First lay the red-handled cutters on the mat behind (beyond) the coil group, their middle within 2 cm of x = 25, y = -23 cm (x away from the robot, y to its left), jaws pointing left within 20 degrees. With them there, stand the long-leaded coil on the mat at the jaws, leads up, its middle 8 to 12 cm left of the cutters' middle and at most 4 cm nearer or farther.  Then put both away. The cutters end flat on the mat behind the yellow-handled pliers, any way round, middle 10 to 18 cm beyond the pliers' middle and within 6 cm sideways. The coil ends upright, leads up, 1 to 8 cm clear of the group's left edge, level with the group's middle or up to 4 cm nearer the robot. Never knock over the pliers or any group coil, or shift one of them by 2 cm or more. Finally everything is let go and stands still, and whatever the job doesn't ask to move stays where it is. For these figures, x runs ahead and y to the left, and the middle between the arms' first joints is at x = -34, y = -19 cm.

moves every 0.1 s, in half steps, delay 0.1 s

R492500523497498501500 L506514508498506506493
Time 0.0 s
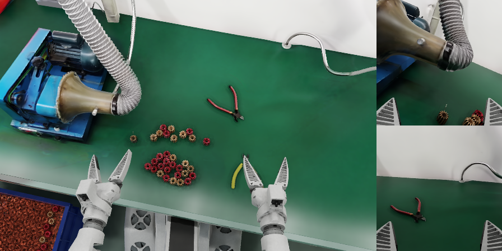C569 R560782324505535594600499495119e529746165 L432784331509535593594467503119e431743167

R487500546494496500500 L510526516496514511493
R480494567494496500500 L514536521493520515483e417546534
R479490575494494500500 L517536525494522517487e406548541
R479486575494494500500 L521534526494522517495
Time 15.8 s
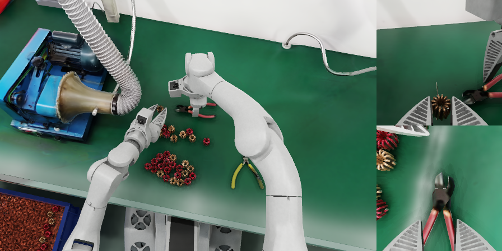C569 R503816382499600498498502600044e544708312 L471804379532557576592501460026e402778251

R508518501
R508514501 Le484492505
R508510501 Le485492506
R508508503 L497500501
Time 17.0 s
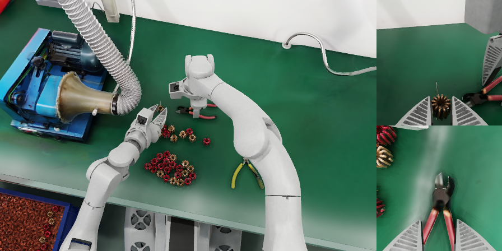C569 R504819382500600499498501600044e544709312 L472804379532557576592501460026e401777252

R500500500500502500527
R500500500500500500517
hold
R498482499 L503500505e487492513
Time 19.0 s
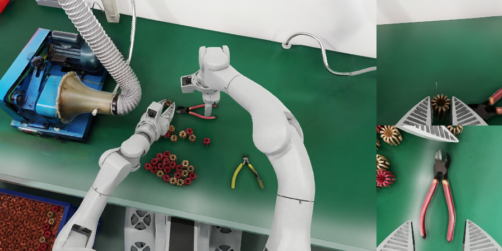C569 R515808381500600498498502600070e554698312 L479815389533557576592500460026e399773261

R496496507 L496514501
L497508501
L498504499
R499504496
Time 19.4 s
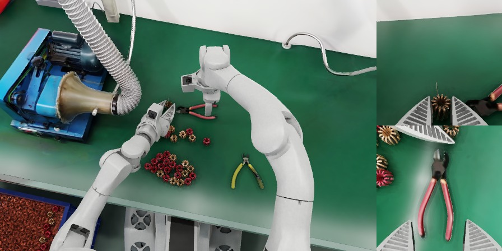C569 R514807383500600499498501600070e553698312 L479816389532557576592500460026e398773261

R501502496
hold
hold
hold
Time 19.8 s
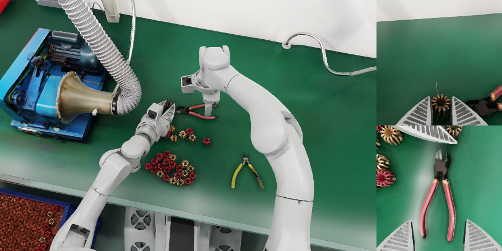C569 R514808382500600498498502600070e553698312 L479816389532557576592500460026e398773261

hold
L500502500500500500516
L500500500500500500516
L500500500500500500510
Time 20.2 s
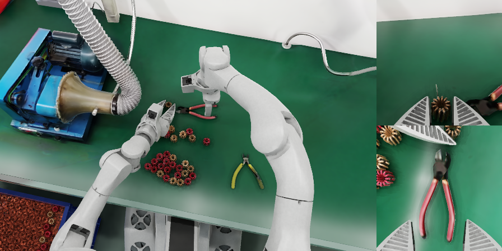C569 R514807382500600499498501600070e553697312 L478816389532557576592501460039e398773261

hold
L493490483
L485478468
L482472458
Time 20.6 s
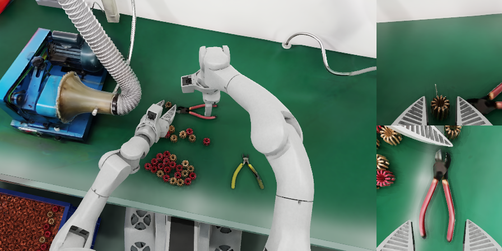C569 R514807382500600499498501600070e553697312 L477814386532557576592501460040e397773259

L482470454
L489484469
L498498487
hold
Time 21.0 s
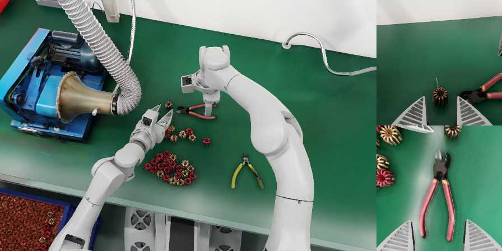C569 R514807382500600499498501600070e553697312 L475810380532557576592501460040e395773254

hold
hold
L503508509
L508516521
L513520532
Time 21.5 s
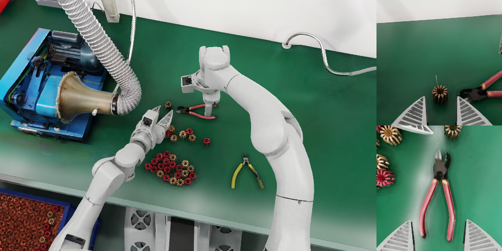C569 R514807382500600499498501600070e553697312 L476813381532558575592500460040e395773255

L513518538
L510514533
L506506525
L505502516
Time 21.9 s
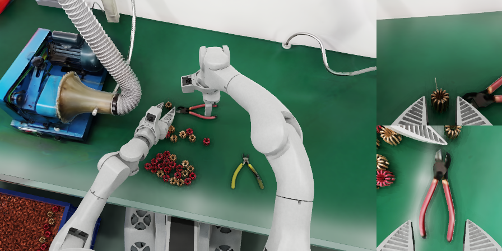C569 R514807382500600499498501600070e553697312 L478817387532558575592500460040e397773259

L504500512
L503498509
L503498509
L504496508500500500495
